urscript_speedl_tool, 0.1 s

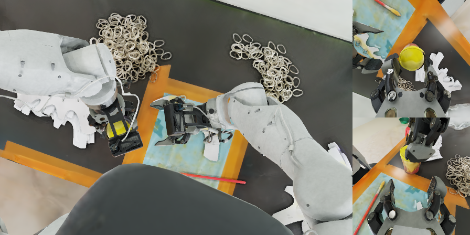R -56 976 155, -93 34 -12, -13 0 99, 92. L -142 952 146, 12 94 -33, -93 0 -36, 62. Camera 1038, 0 98 18, 100 0 0

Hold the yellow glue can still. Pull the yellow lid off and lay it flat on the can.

speedl(in_tool([0.000, 0.000, 0.000, 0.00, 0.00, 0.00]), a=5) # right
rq_move(60) # right
speedl(in_tool([-0.001, 0.000, 0.008, 0.00, 0.00, 0.00]), a=5) # left
rq_move(160) # left
